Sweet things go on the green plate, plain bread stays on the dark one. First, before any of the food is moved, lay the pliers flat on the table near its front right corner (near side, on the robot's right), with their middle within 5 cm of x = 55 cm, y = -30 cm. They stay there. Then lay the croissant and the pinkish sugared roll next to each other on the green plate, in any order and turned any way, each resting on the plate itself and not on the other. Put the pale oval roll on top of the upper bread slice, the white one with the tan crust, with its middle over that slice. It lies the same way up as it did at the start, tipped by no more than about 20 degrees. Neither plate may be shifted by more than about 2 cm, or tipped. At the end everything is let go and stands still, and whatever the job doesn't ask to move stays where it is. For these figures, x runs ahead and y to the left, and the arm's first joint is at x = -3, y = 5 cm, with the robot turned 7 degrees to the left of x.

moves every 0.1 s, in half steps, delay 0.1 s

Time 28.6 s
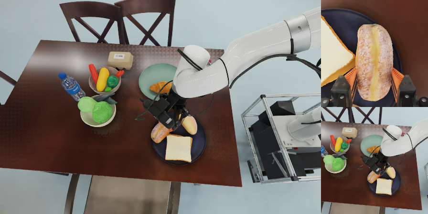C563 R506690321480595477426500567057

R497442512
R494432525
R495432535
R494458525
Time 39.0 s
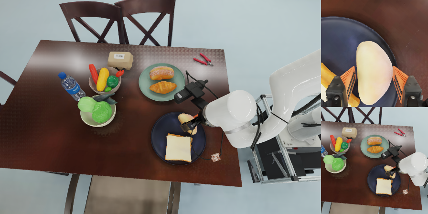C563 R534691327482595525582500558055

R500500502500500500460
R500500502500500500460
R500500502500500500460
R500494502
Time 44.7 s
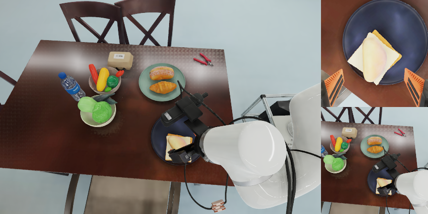C563 R522661293483595525582499557110

hold
hold
hold
hold
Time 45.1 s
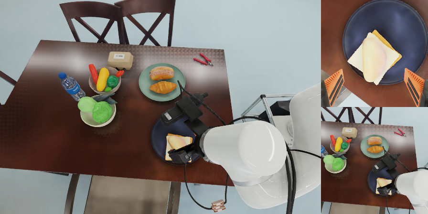C563 R522661293483595525582499557110

done
